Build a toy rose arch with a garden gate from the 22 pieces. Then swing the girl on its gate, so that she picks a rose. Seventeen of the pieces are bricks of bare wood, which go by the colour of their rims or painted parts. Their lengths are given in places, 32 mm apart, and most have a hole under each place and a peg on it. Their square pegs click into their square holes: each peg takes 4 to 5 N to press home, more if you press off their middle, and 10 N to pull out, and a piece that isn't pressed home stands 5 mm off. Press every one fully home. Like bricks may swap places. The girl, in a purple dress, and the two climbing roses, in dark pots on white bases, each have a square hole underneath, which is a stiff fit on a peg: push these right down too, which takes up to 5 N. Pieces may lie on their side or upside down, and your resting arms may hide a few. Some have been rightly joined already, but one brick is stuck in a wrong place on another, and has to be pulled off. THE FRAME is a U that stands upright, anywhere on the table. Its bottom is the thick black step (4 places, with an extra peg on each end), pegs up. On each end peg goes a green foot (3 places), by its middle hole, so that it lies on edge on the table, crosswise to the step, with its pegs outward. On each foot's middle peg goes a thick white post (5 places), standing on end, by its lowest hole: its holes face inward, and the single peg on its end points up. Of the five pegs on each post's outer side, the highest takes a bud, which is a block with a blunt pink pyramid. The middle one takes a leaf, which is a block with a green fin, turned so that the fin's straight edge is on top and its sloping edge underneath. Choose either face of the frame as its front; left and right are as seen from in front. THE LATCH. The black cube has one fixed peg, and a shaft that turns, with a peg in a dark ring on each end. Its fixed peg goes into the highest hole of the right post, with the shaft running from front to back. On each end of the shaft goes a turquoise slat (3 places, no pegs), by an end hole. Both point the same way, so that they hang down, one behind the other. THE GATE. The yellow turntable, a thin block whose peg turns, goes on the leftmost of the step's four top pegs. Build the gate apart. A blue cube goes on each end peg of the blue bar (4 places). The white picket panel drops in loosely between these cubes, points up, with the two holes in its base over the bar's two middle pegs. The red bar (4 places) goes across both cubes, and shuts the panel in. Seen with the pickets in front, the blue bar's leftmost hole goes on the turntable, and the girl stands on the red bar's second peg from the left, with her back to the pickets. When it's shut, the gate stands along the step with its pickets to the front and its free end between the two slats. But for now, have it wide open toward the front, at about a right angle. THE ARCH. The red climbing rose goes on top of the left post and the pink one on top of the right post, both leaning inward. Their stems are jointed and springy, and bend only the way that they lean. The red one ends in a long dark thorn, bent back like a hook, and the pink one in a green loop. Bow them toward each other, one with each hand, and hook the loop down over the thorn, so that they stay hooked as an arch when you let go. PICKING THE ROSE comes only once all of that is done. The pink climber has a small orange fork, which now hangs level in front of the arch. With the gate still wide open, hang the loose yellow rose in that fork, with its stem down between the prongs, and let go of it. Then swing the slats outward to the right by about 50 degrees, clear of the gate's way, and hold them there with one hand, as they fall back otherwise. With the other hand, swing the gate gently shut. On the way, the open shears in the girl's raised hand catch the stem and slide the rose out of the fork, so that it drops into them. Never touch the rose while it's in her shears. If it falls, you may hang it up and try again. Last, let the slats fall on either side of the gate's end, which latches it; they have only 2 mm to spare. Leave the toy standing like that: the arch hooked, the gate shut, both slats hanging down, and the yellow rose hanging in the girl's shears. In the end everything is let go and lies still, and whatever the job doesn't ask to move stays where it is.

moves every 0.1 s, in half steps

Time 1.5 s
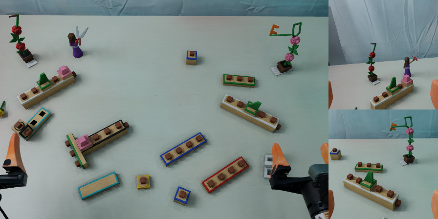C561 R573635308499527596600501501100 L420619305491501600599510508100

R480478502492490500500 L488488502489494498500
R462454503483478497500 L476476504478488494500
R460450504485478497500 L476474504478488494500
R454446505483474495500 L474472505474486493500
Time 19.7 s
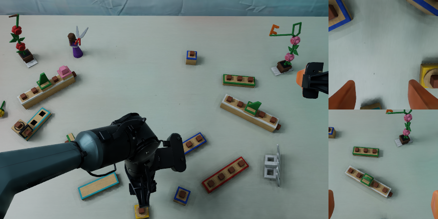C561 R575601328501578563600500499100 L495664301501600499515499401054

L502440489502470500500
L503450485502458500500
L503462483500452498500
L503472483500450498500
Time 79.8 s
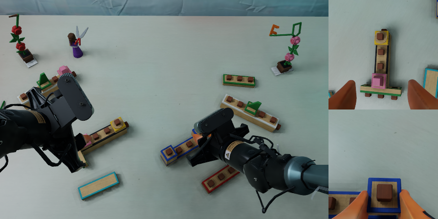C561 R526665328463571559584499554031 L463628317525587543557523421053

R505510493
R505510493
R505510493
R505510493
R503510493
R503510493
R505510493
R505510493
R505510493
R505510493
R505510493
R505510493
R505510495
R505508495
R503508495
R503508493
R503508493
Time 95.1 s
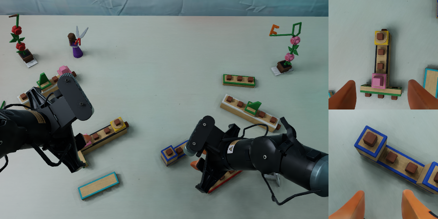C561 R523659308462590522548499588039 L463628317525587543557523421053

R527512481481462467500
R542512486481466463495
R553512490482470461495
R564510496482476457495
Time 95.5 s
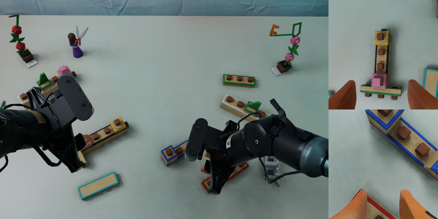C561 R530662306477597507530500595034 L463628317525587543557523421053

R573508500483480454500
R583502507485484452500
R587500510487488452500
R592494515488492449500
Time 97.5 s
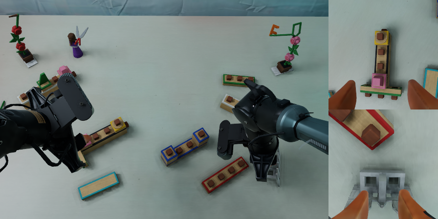C561 R566663310541591491520501598032 L463628317525587543557523421053

R510502498
R510502498
R510502498
R510500498
R510500498
R508500499
R506500497
R506500497
R506500497
R506500497
R506500497
R506500497
R506500497
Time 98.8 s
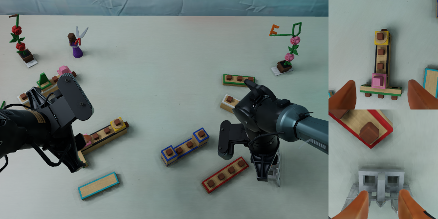C561 R567664310541591491520501598032 L463628317525587543557523421053

R504500497
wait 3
R505512495
R511522492500504500500
R507520495
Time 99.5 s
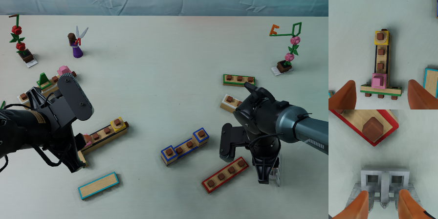C561 R568665308543590489521502598032 L463628317525587543557523421053

R504520501
R503520506
R503516506
R503514504
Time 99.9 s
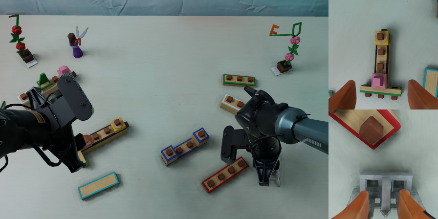C561 R569668308542590489522502598032 L463628317525587543557523421053

R503514504
R505516503
R501512504
R501510504
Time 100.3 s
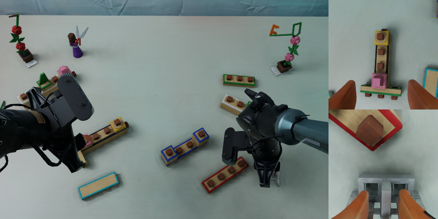C561 R570670308542590489522501598032 L463628317525587543557523421053

R499510504
R501510504
R501510504
R499508504500498502483
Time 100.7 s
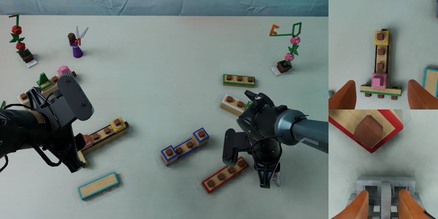C561 R571671308542590489522501598028 L463628317525587543557523421053

R499504504500498502483
R497502505502500502492
R497502505
R497502505
R497502505
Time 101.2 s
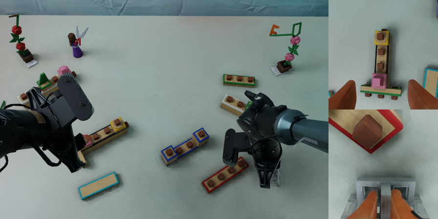C561 R571672308542590489522501598015 L463628317525587543557523421053

R495502505502498502485
R497502505502498502485
R496502503500498502492
R496502503500498502492
R496502503500498502492
R496502503
R496500503
R496500503
R496502503
R496502503
R496500503
R496500503
R496500503
R496500503
R496500503
R496502503
R496500503
R496500503
R496500503
R496500503
R496500503
hold
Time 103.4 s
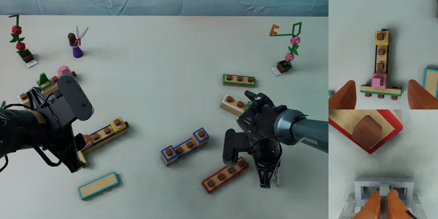C561 R571672308542590489521501598009 L463628317525587543557523421053

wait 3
R498480502
R498458502
R486432523509500504492
R479412539516502507492
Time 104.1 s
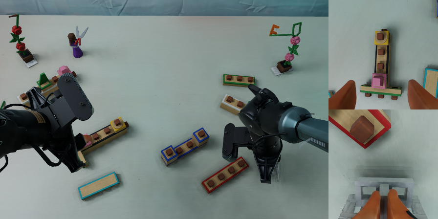C561 R569666311540591493520499598009 L463628317525587543557523421053

R463408562523504512492
R451408574527504515492
R444410580532506518492
R440408579532508520492
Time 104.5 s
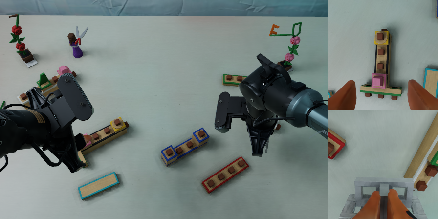C561 R560653326531595508522484596009 L463628317525587543557523421053

R437406575533510522492
R434404570533510524492
R431402564532512527492
R428400560530514529492
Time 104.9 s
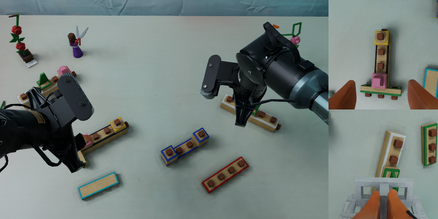C561 R548638340518595526528469591009 L463628317525587543557523421053

R423400553529518533492
R420404548525518536492
R414414539520522539492
R410420531516522540492
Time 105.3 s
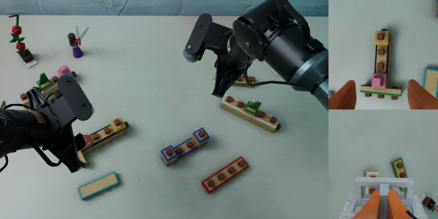C561 R534622349502592540543463582009 L463628317525587543557523421053

R412438517507524539492
R416454506502526540492
R438472497498520531492
R438496485489522529492
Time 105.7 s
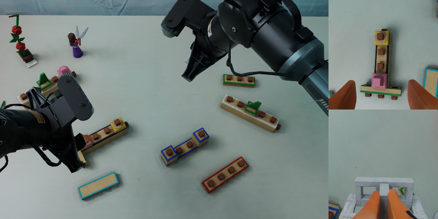C561 R520615351489590543558471576009 L463628317525587543557523421053

R432512476483526528492
R449514479484522521492
R461530469481520516492
R468544461476520511492
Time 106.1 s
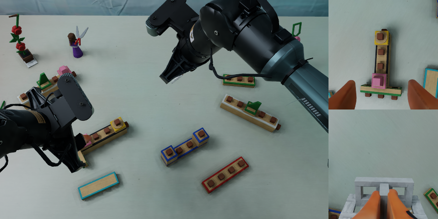C561 R511619348483591537569484571009 L463628317525587543557523421053

R474548460475520509492
R483562452472520503492
R494570446469520500492
R497576442469520498492
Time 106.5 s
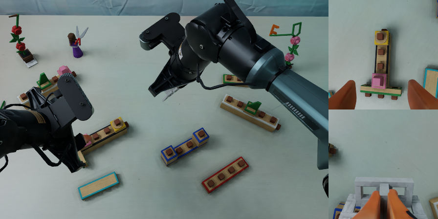C561 R508629342485595526576495565009 L463628317525587543557523421053

R500552457477514496492
R508550458478512494492
R515554452478512492492
R521566441473514489492
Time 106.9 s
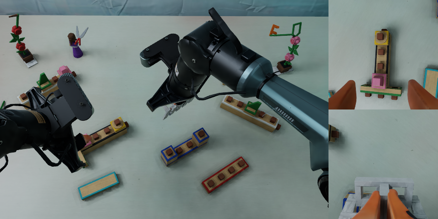C561 R509638335489598516579499561009 L463628317525587543557523421053

R516548454478512492492
R520548454480510490492
R523548449480510490492
R527552448479510488492
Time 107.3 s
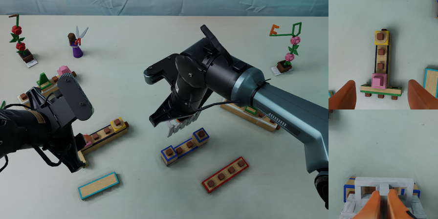C561 R512646328495600506582501557009 L463628317525587543557523421053

R521538459484508491492
R516530466486506492492
R517526470488504492492
R515526473488504492492
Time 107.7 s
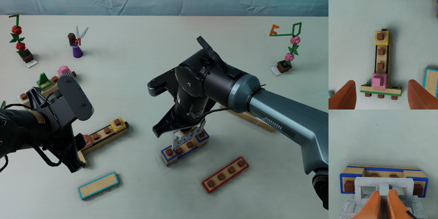C561 R515651324499600499583501556009 L463628317525587543557523421053

R516524475491504494492
R512518477491504496492
R509516482493504497492
R506516487
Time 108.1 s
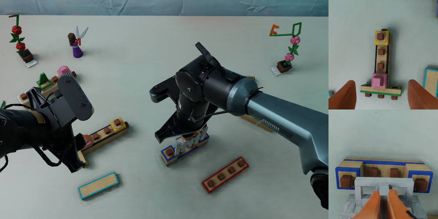C561 R516654322501600496583501555009 L463628317525587543557523421053

R504518491
R504520491
R502516491
R502510491
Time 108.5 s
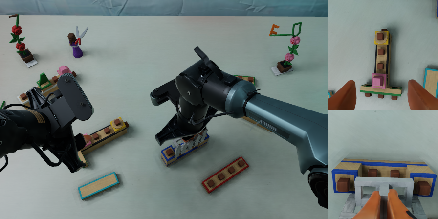C561 R516657322501600496584502555009 L463628317525587543557523421053

R502504491
R502504491
R503504493
R503504493
R502504491
R502504491
R503504493
R503504493
R502504491
R502504491
R502504491
R503504493
R503504493
R503504493
R503504493
R503504493
R503504493
R503504493
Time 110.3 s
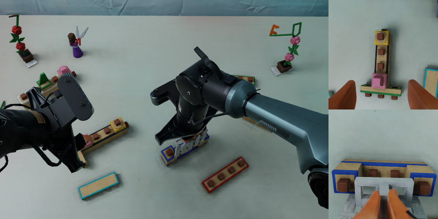C561 R516657322501600496584501554009 L463628317525587543557523421053

R503504493
R503504495
R503504495
R503504495
R503504495
R503504495
R503504493
R503504493
R503504495
R503496495
R502490498
R500484498500500500492
R496478501
R496480503
R497480505
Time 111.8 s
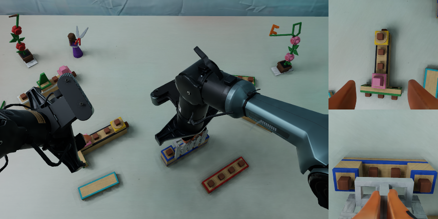C561 R516656321501600495584502554009 L463628317525587543557523421053

R497482505
R497482505
R497482505
R497482505
R497484505
R497482505
R497486505
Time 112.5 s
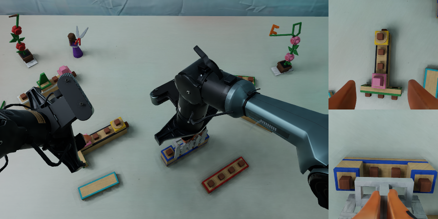C561 R516656321501600495584502554009 L463628317525587543557523421053

R497486505
R497486505
R499486504
R499486504
R499488504
R499488504
R497486505
R499486504
R499488504
R499488504
R497488505
R499488504
R499488504
R499488504
R499488504
R499488504
R499488504
R498490502
R498494502
R500496502
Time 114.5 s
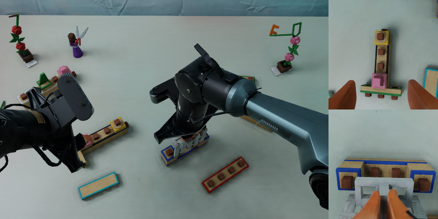C561 R516655321501600496584502554009 L463628317525587543557523421053

R500496502
hold
R502502500
R504508497500500498492
R502508500
R504512497
R505518495499500496492
R505518495
R505522495
R504526499
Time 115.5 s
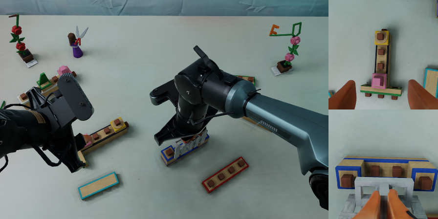C561 R516656320501600495585502553009 L463628317525587543557523421053

R504524499
R504520499
R504518499
R504516499
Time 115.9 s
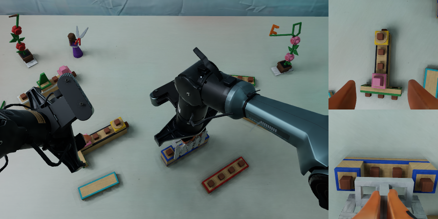C561 R516656321501600495585502553009 L463628317525587543557523421053

R504516499
R504516499
R504516499
R504516499
R504512499
R504508499
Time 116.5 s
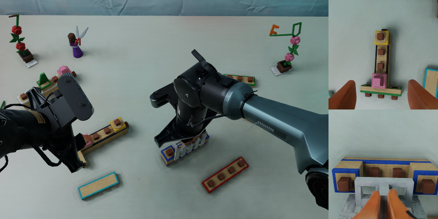C561 R516658320502600495585501553009 L463628317525587543557523421053

R502504502
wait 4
R500504502
R501508504
R501508504
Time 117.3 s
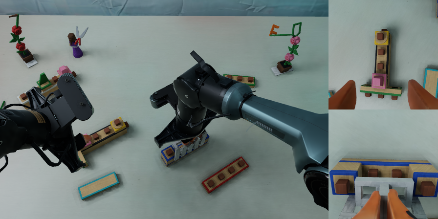C561 R516659321502600495585501553009 L463628317525587543557523421053

R502508502
R502508502
R502508502
R502508502
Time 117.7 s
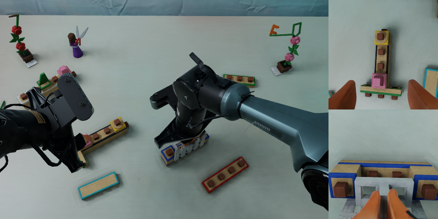C561 R516660321502600495585501553009 L463628317525587543557523421053

R502506502
R502508500
R502510500
R502508502
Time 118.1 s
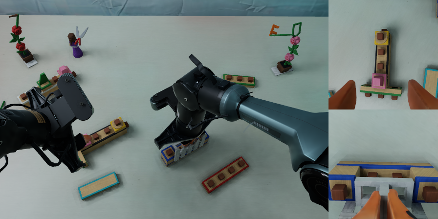C561 R516662321502600495585501553009 L463628317525587543557523421053

R502504502
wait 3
R502506500
R502512500
R502516502
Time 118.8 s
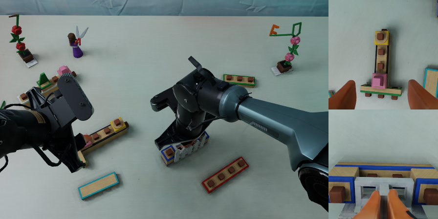C561 R516663321502600495585501553009 L463628317525587543557523421053

R502516502
R500512502
R500508502
R500508502
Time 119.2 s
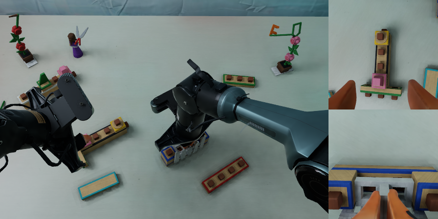C561 R516665321502600495585501553009 L463628317525587543557523421053

R500508500
R500508500
R500506500
R500506500
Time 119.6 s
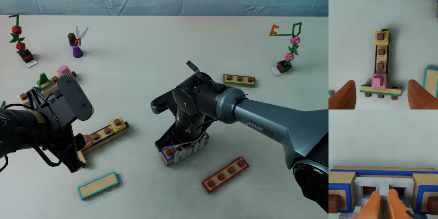C561 R516666321502600495585501553009 L463628317525587543557523421053

R500508500
R502506500
hold
hold
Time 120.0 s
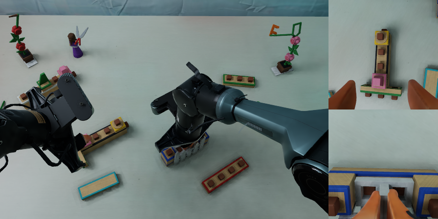C561 R517667321502600495585501553009 L463628317525587543557523421053

hold
R500504500
R500508500
R500510500
R500512500
R500508500
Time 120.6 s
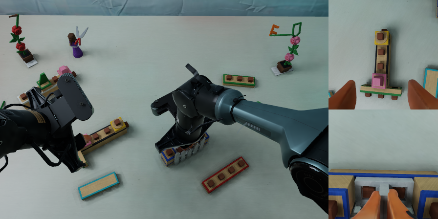C561 R517668321502600495585501553009 L463628317525587543557523421053

R500504500
R500504500
R500504500
R500504500
R500504500
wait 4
R500504498500500500523
R500504498500500500523
R500502498500500500516
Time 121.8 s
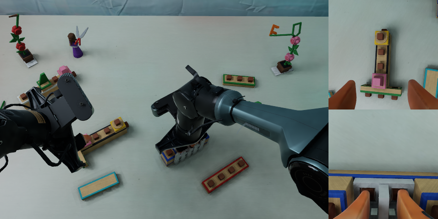C561 R517669321502600495585501553030 L463628317525587543557523421053

hold
R498494500
R498494500
R498494500
R498474500
R498454498
R500426500502506502500
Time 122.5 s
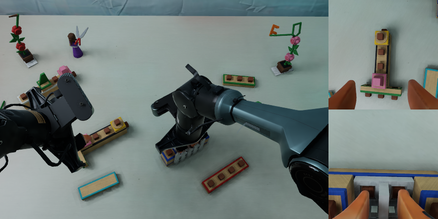C561 R517667321503600495585501553031 L463628317525587543557523421053

R502402502503514504500
R510414498505528503500
R519434494505540503500
R524456489502548502500
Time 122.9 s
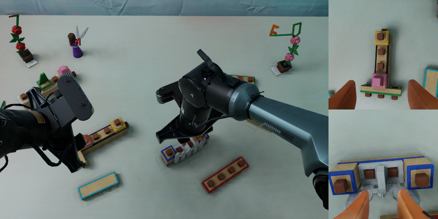C561 R518656321500600497592501540031 L463628317525587543557523421053

R530468486502550502500
R533476481500550500506
R535480479500550500506
R533482480500550500508
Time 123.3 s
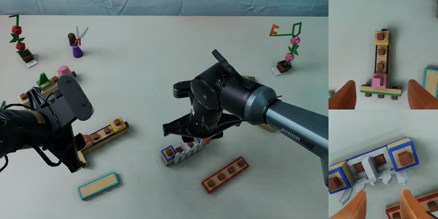C561 R523654319499600497599501514038 L463628317525587543557523421053

R533484480500552500505
R531488480502552502507
R531490480502552502505
R531492482502550502507
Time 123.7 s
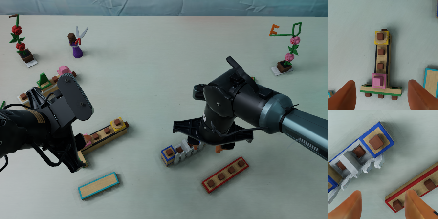C561 R529654316500600496599500485047 L463628317525587543557523421053

R530492484502550502505
R528494485502550502505
R527496483502550502500
R527498481504550501500
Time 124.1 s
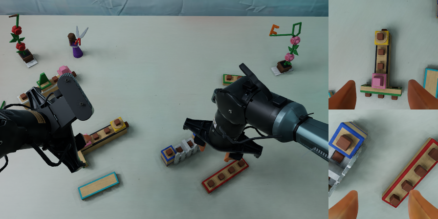C561 R534655313499600497591499458052 L463628317525587543557523421053

R527500481504550501500
R527504481502552502500
R527506483502550502500
R527510481502550502500
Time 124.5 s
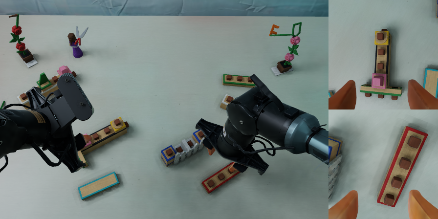C561 R539657309499600497576499435052 L463628317525587543557523421053

R526512479503550504500
R521518484503542504500
R516518487502532502500
R509516492502522502500
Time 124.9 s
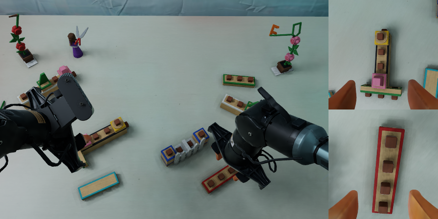C561 R543661307499600498560499420053 L463628317525587543557523421053

R507512493502518502500
R504504497502512502500
R502504500502506502500
R500506500
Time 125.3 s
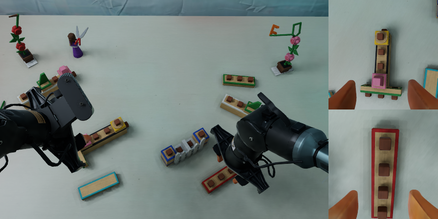C561 R544663306498600499556500417053 L463628317525587543557523421053

R500510500
R500514500
R500510500
R500506498
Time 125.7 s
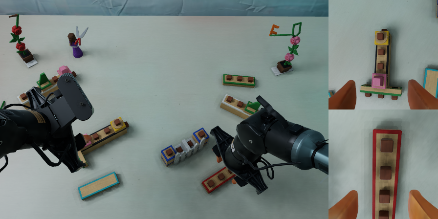C561 R543665306497600500556502417053 L463628317525587543557523421053

hold
hold
hold
hold
hold
